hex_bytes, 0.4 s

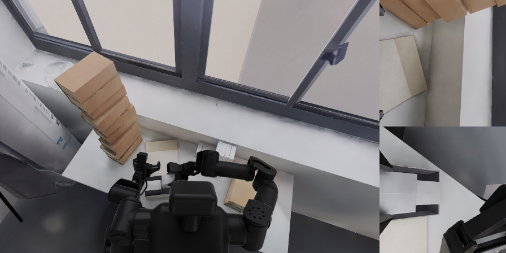R -81 1163 360, -66 75 -9, -12 1 99, 52. L -198 1104 454, 13 58 81, 98 4 -18, 107. Camera 1325, 2 85 52, 100 -3 0

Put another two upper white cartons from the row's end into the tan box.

68E80E9A57D47F97FC9B8800800800800800800000
